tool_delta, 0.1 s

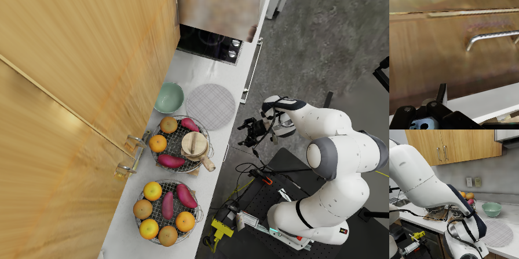R 222 1342 336, -72 67 -17, -6 -30 -95, 88. Camera 1510, 0 96 27, 100 0 0

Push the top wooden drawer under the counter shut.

R499501498500500499499
